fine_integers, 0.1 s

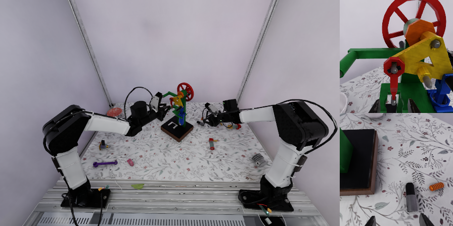R 438 -222 105, 56 58 -59, 72 -69 0, 46. L 399 38 244, 72 -69 -3, -69 -72 0, 29. Camera -176 4 666, 77 2 -64, 1 -100 -2
43773,-22241,10544,-23226,-9883,-11808,4566,39876,3813,24393,18080,-7293,17509,2931

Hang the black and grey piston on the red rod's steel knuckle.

43838,-23678,8691,-23674,-10200,-10379,4668,39876,3813,24393,18079,-7293,17509,2992
